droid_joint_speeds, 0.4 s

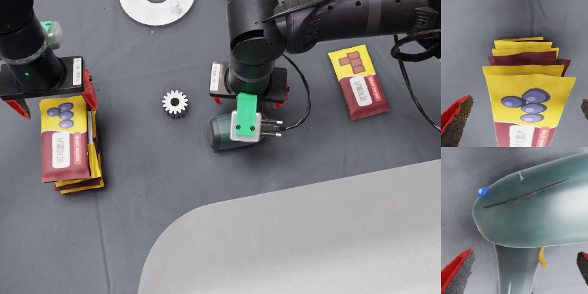R joints 23 167 -86 -20 -87 -81, 435 -51 50, 1 -1 -100, 30 96 0, 82. L joints -32 148 -91 1 90 -52, 457 229 112, -18 1 -98, -10 -99 0, 92. Camera 156 57 785, 27 -6 -96, -22 -98 0

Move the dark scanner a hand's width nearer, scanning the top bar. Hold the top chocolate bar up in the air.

[-0.09, 0.01, -0.08, -0.08, 0.04, -0.06, 0.17, 0.00, 0.01, -0.02, 0.00, 0.00, 0.00, 0.06]
